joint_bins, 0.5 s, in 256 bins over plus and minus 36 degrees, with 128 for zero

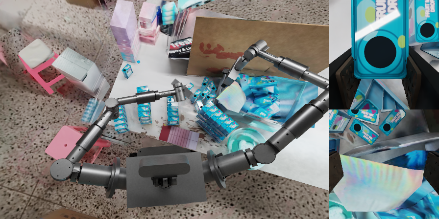R joints 2 23 -8 -95 112 66 -19, 479 -427 287, 3 5 -100, 80 -60 0, 78. L joints 3 112 -21 -48 -64 62 -37, 485 -187 145, 25 -28 -93, -74 -67 0, 31. Camera -4 -3 1340, 29 -2 -96, -8 -100 0

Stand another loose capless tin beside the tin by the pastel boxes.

128 128 128 128 128 128 128 255 124 123 124 125 128 136 118 80
